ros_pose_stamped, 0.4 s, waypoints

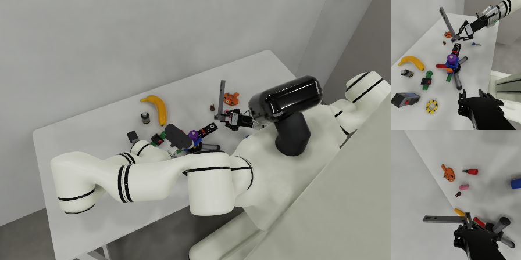R 355 -85 110, 77 49 -41, -62 45 -65, 19. L 233 162 118, 16 -40 -90, -94 -34 -1, 44. Camera -176 348 1035, 48 -27 -83, -49 -87 0
right_pose: {position: {x: 0.3549, y: -0.0854, z: 0.1101}, orientation: {x: -0.523, y: 0.655, z: -0.060, w: 0.541}}
right_gripper: {position: 0.0193}
left_pose: {position: {x: 0.2327, y: 0.1617, z: 0.1182}, orientation: {x: 0.799, y: -0.561, z: 0.182, w: 0.120}}
left_gripper: {position: 0.0437}

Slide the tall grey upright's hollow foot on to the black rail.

right_pose: {position: {x: 0.3416, y: -0.0901, z: 0.1064}, orientation: {x: -0.615, y: 0.480, z: -0.159, w: 0.606}}
right_gripper: {position: 0.0000}
left_pose: {position: {x: 0.2307, y: 0.1618, z: 0.1173}, orientation: {x: 0.802, y: -0.556, z: 0.180, w: 0.123}}
